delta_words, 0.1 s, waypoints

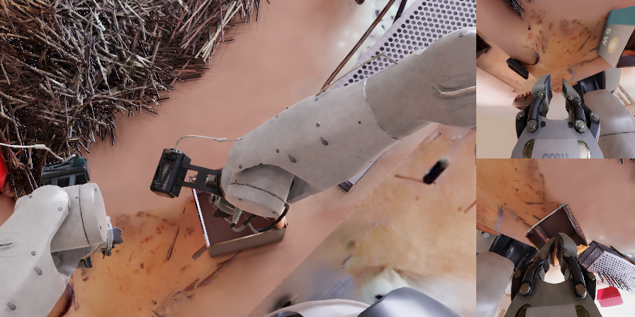R -30 1220 255, -27 96 8, 31 0 95, 2. L -216 1186 167, 0 100 0, 98 0 21, 19. Camera 1383, 0 97 25, 100 0 0

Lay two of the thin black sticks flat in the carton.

R right 1 down 78 near 1 tipleft 1 close 2 L right 0 tipaway 0 open 1
